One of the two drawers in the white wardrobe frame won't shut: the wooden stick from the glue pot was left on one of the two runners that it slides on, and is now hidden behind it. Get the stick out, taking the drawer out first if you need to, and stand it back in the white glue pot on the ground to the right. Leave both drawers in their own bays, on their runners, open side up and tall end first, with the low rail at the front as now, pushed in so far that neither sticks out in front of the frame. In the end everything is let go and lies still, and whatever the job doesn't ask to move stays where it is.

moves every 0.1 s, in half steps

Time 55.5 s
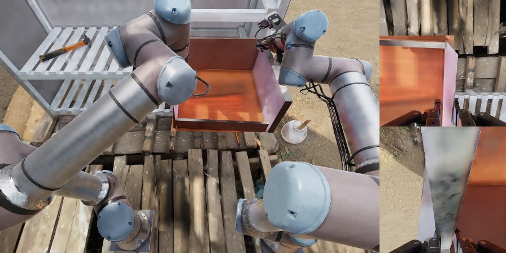C555 R574624436497569572400493503019 L483624381494597525400493502020

R500524532483498487490 L502532530483500487490
R499528516479498485490 L501536516479500485490
R498528508479500485490 L502536506479500485490
R498522502483500489490 L500528502483500489490
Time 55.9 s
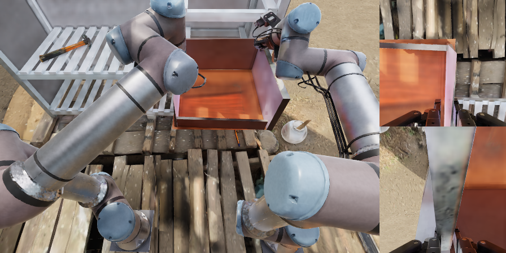C555 R574626440501574568400499503019 L483627384499598518400499502020

R498518500488500493490 L500520498490500493490
R498512498494500496490 L500512498494500496490
R496510498 L500508498
R496510498 L498506498
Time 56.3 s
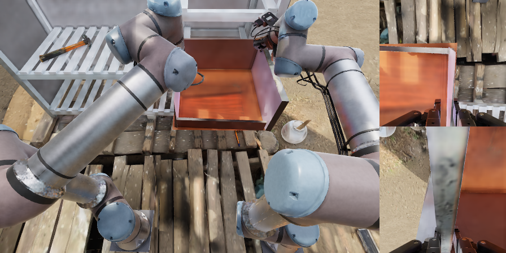C555 R575627440503576565400501503019 L484629384502599515400501502020

R496508498 L498504498
R496508498 L498504498
R496508498 L498504498
R496508498498500500533 L498504498
R496508496498500500533 L498504498
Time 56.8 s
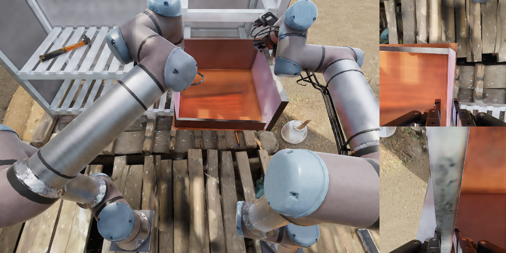C555 R575627440503576565400501503019 L484629384502599515400501502020

R496508496498500500533 L498504498
R496506496498498500533 L498504498
R496492492498498500532 L498504498
R497478486498500500516
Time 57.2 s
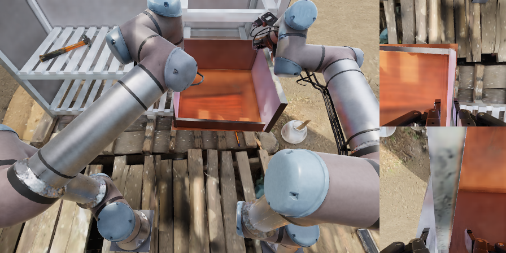C555 R574627440503576565400502503052 L483629384501599514400501502020

R494442470
R494408456496502502500
R472412421487522513500
R450424389479540523500
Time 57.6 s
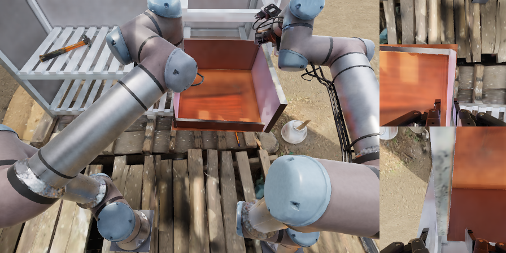C555 R573618435503577564400500505053 L483630384501599514400501502020

R424454356468560534500
R405478333462574542500
R394496319457582548500
R388506312455588551500
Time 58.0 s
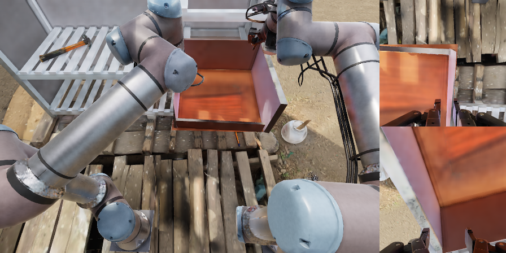C555 R563614417505586551407486533053 L483630384501599514400501502020

R386522312455592549500
R386536314454596547500
R393562326456600538500
R399584335458602532500
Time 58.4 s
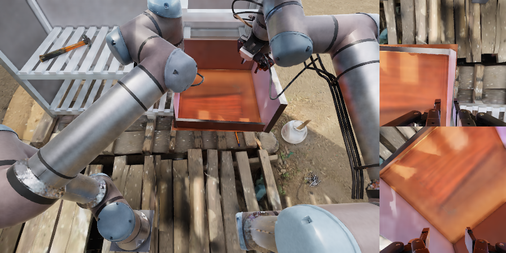C555 R549617395503595532431479569053 L483630384501599514400501502020

R406604345459604526500
R410618353459604522500
R412626356459604518500
R414630360459602516500
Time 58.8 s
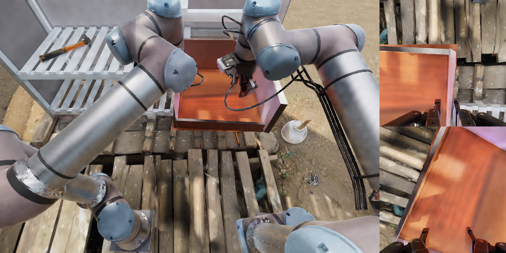C555 R538630378503599514469487594053 L483630384501599514400501502020

R430628384467584514500
R445624407472566509500
R465620436482544505492
R480616459488526503492
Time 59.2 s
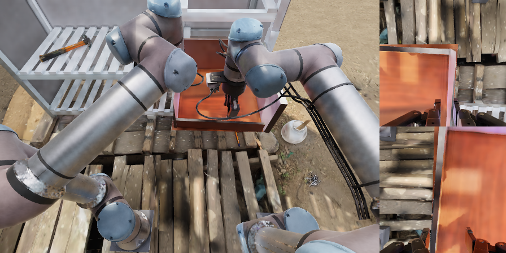C555 R530645366500600502499498600053 L483629384501599514400501502020

R489604475494514500489
R495592484496506500490
R497566488498504500460
R500544492498502500460
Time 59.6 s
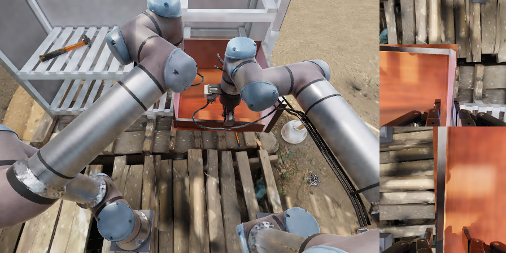C555 R530655364500600500503500600044 L483629384501599514400501502020

R500526494498500500460
R500514494498500500460
R500508496500500500466
R502500496500500500480
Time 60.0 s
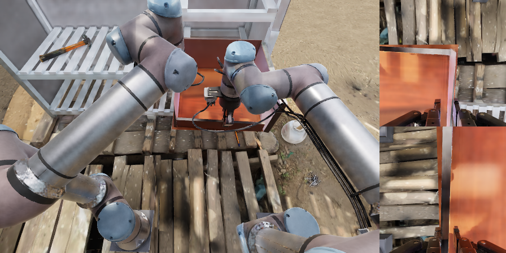C555 R529657364500600500503500600019 L484629384502599515400501502020

R502500496500500500481
R502500496500500500481 L498500496
R502502496 L498500496
R500502496 L498500496
R500502496 L498500496
R500504496 L498500496
R500504496
R500504496
R500504496 L498500498500500500531
R500504498 L498500498500500500531
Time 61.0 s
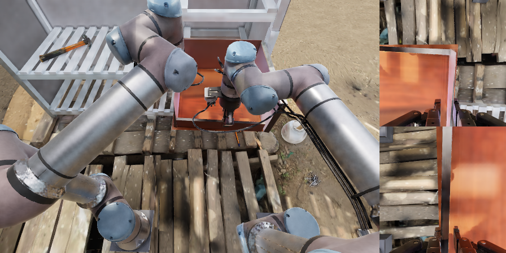C555 R529657363500600500503500600019 L483629384502599514400501502020

R502502498 L498500498500500500531
L500500498500500500531
R501498510 L500492496498500502521
R501498524 L500482496498500502506
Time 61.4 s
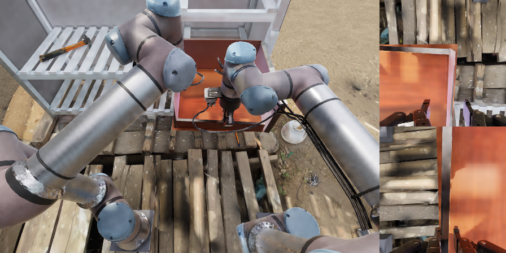C555 R530657363500600500503500600019 L483628384502599515400502502050

R500496544 L495450490500500502505
R501492564 L495424488500500500505
R503490586 L469408482504500500508
R503490600 L447402479508500502508
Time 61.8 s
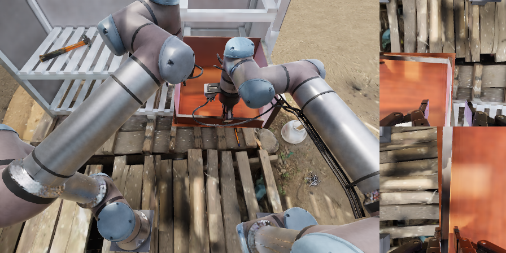C555 R530657368500600499503501600019 L483622383502599515400502502055

R504492618 L417412474514500501508
R505494630 L394420474518500501508
R504496640 L378430472522500501507
R506496644 L370438473522502501506
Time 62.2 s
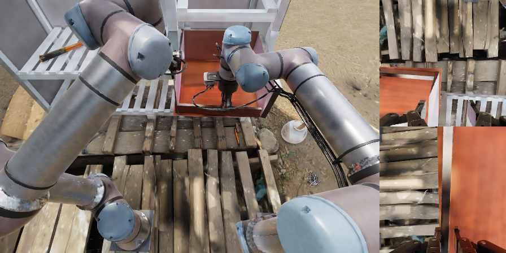C555 R530657384500600499503501600019 L471610379502597522400502502063

R506498646 L370446473522502503507
R506498648 L372450475522502503506
R506498648 L395460478518500503500
R506498648 L415468483514500503500
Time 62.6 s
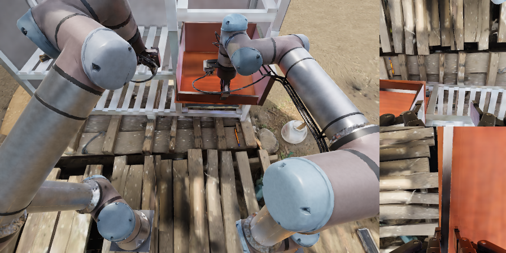C555 R530657401500600499503501600019 L456604376502595531400501503069

R506498644510500499490 L443480489510500501500
R505496638518500499490 L466488494
R505496634530500498490 L482496497
R505494632538500498490 L490500499
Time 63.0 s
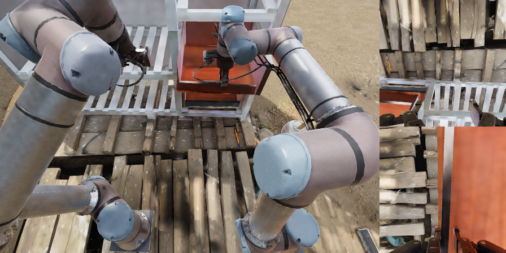C555 R531657415500600503503497600020 L451601375501594534400500503069

R505494630544500500490 L496502500
R503492630546500500490
R503492622544500500490
R502492616542500500478
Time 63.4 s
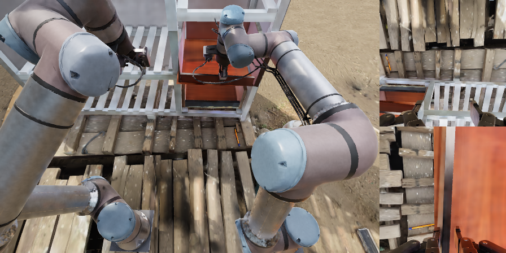C555 R531656429501598519503481598023 L451602375501594534400500503069

R500500500500500500478 L500500500
R500500500500500500478
R499502480
R499500484
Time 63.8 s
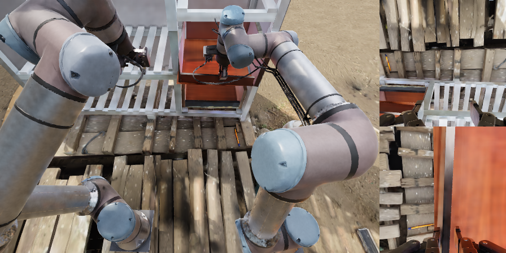C555 R532656429501598520503480598023 L450602375501594534400500503069

R500500492
R500498496
R500498500
R500496504
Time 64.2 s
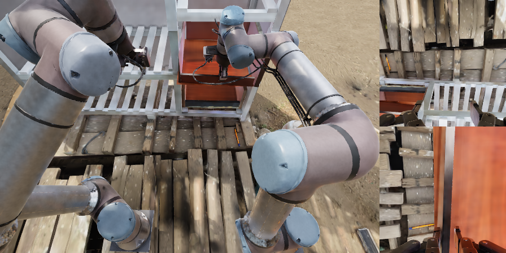C555 R532656428501598520503480598023 L450602375501594534400500503069

R500496506
R500496506
R498496506
R500496506
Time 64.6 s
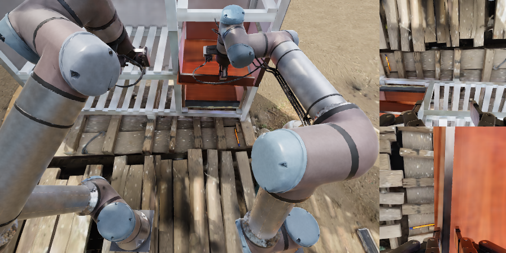C555 R532656429501598519503481598022 L450601375501594534400500503069

R500498504
R500498504
R500498504
R500498504
R503498514504500500490
R503498524508500502490
R506498542514498501490
R507498556518498501490
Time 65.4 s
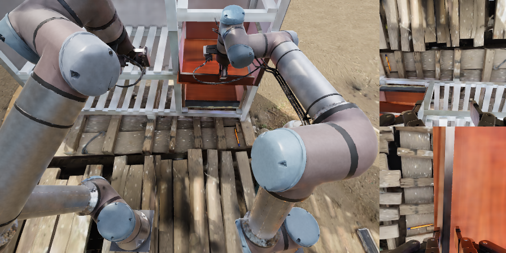C555 R532656431501598521503479598023 L451601375501594534400500503069

R508498568524498501490
R508498578526500501490
R506498584528500499490
R505498586530500498490
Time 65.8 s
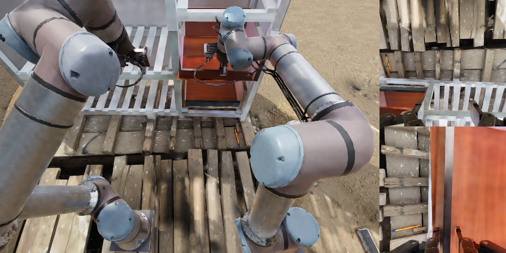C555 R532656438500595530502470595024 L451601375501594534400500503069

R505500586530500498490
R500500500500500500490
hold
R499500480
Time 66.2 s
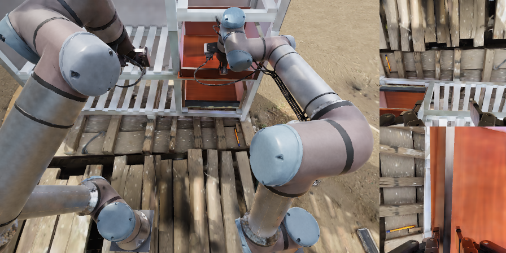C555 R532656440501595532502468595024 L451602375501594534400500503069

R499500484
R500500494
R500498500
R500498504
R500496506
R500496506
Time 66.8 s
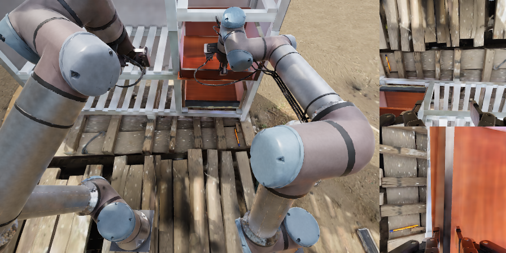C555 R532656438501595531502469595024 L451602375501594534400500503069

R500496506
R500498506
R500498504
R500498504
R500498504
R500498504
R501494510
R501490516504500500490
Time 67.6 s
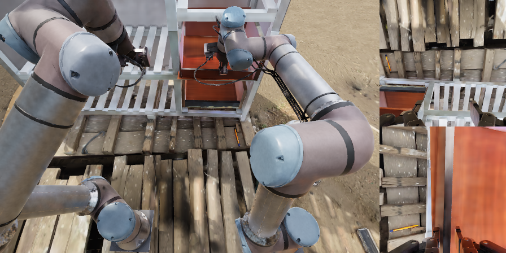C555 R532656439501595531502469595024 L451602375501594534400500503069

R502490530508500500490
R502490542512500499490
R503490554516500499490
R503490560518500499490
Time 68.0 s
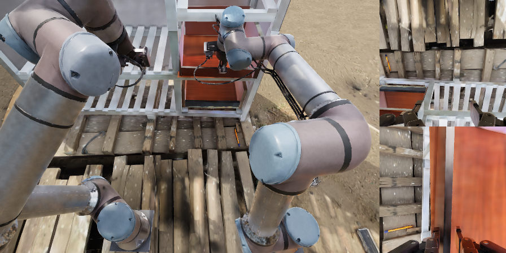C555 R532655443501594534502466594025 L451602375501594534400500503069

R505492564518500499490
R503494564518500499490
R505496562518500499490
R500500500500500500490
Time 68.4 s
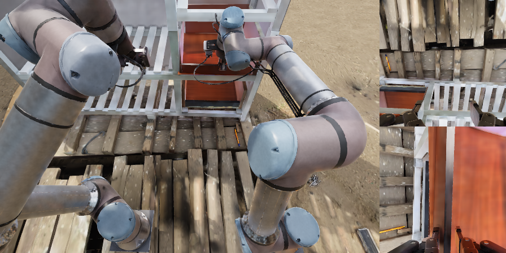C555 R532655447501592539502461592025 L451602375501594534400500503069

R500500500
R499500488
R499500488
R500498492
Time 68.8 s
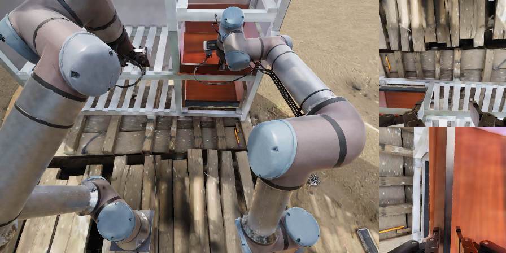C555 R533655448501592539502461592024 L451602375501594534400500503069

R500498496
R500498496
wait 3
R500498504502500500490
R500498508
R501498516506500500490
R501498524508500500490
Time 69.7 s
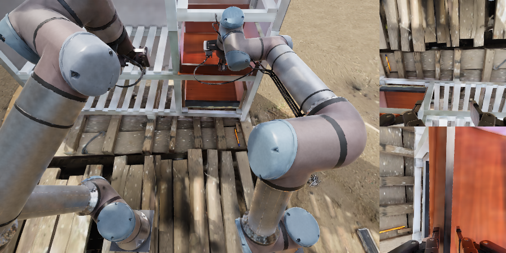C555 R533655448501592539502461592024 L451602375501594534400500503069

R502498532510500499490
R502498536510500499490
R502498538510500499490
R502498538510500499490
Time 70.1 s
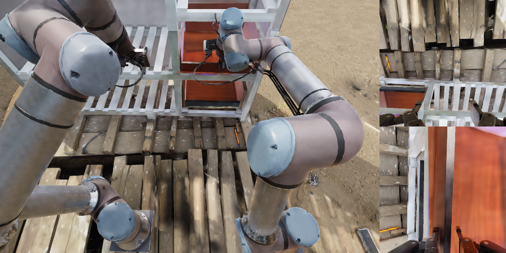C555 R533655451501591542502458591025 L451602375501594534400500503069

R500500500500500500490
R500500500
R500500502
R500500506
R500500508
R500500508
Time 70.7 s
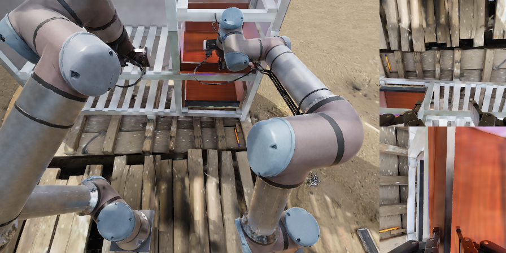C555 R533655451501591542502458591025 L451602375501594534400500503069

R500500508
R500500506
R500500504
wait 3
R502500506
R504498508502500500490
R507498512504500502490
R509498516506500502490
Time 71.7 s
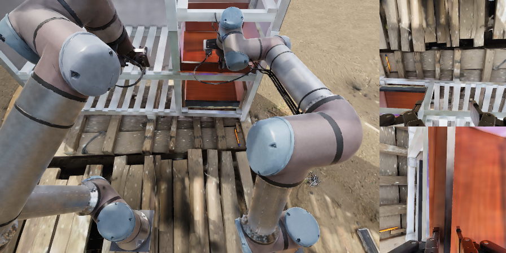C555 R533655452501591542502458591025 L451602375501594534400500503069

R509498524508500502490
R507498528508502500490
R505498528508502500490
R505498526506502500490
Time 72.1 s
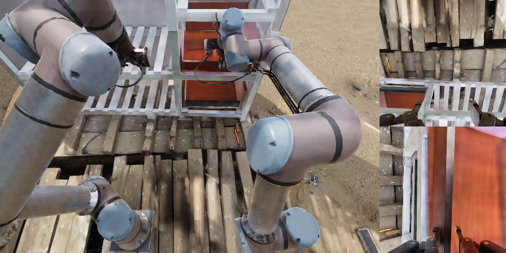C555 R533655454501590544502455590025 L451602375501594534400500503069

R505498520
R500500500500500500490
hold
hold
R500500498
R500500496
R500500496
R500500496
R500500496
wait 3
R500500500
R500500502
R500498504
R500498506502500500490
R501498510
R503498514504500500490
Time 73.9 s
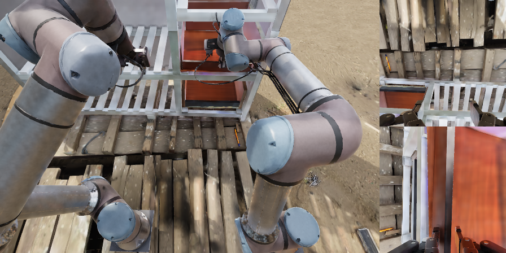C555 R533655454501589545502455589025 L451602375501594534400500503069

R503498516
R503498516
R503498516504500500490
R503498514
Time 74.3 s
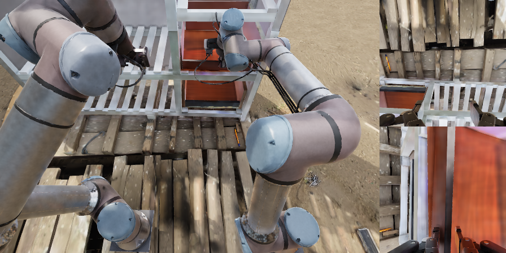C555 R533655455501589546502454589025 L451602375501594534400500503069

R503498512
R503500510
R504500508
R504500506
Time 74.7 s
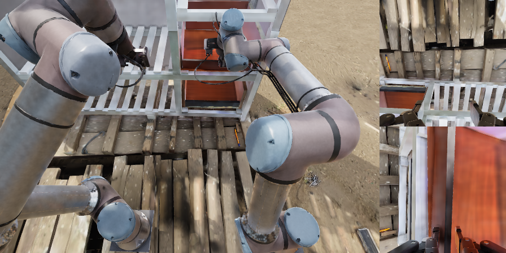C555 R533655456501589546502454589025 L451602375501594534400500503069

R504500504
R504500504
R502500504
R502500504
R502498504502500500532
R502498504502500500532
R502498504502500500532
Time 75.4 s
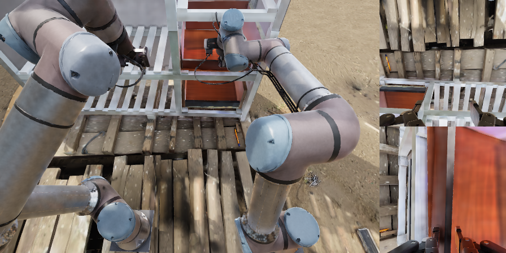C555 R533655456501588547502453588025 L451602375501594534400500503069

R502498502502500500532
R504490498508500500534
R504482492516500499518
R502468464522502499510
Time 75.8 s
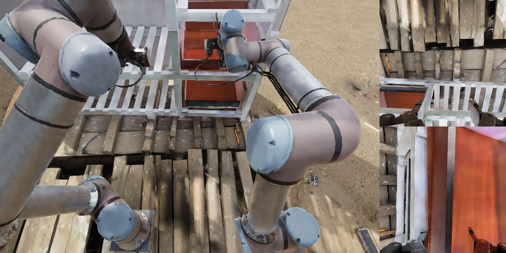C555 R534654456501587549502451587057 L451602375501594534400500503069

R501458436526502499510
R499452400522500499513
R501448374518500499511
R508446349512500499512
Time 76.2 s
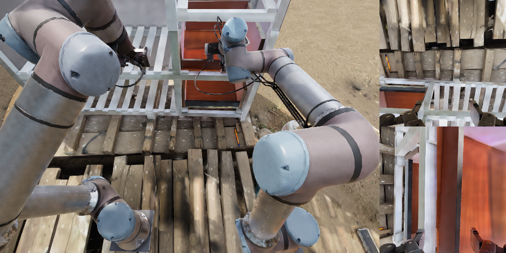C555 R534649446502582557502443582068 L451602375501594534400500503069

R515444333508500500509
R521446331504500500511
R523448331502500500508
R520458359500500500507
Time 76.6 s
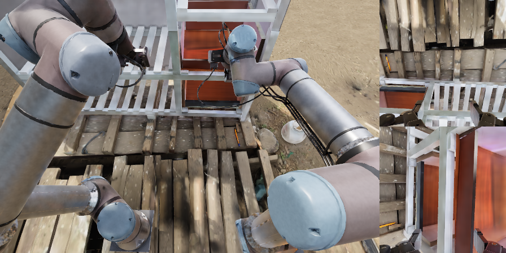C555 R535643428502581559502441581075 L451602375501594534400500503069

R516466387500500500505
R510478425
R506488454
R503494476
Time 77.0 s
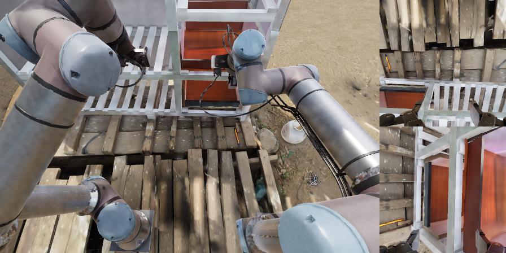C555 R537639415502581559502441580080 L451602375501594534400500503069

R501496488
R502498494
hold
hold
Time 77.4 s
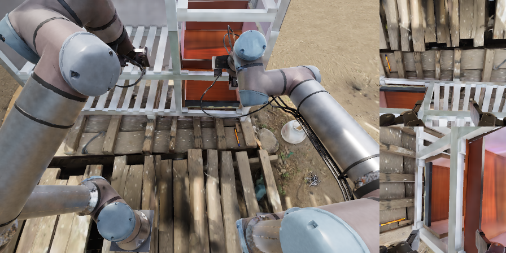C555 R537639414502581559502441580080 L451602375501594534400500503069

hold
hold
hold
hold
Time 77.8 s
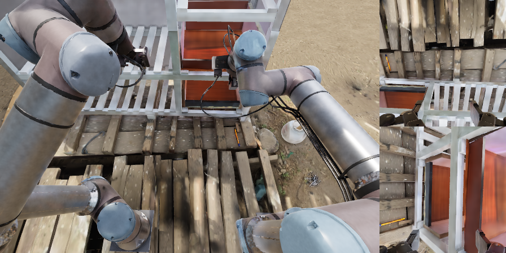C555 R537639414502581559502441581080 L451602375501594534400500503069

hold
hold
hold
hold
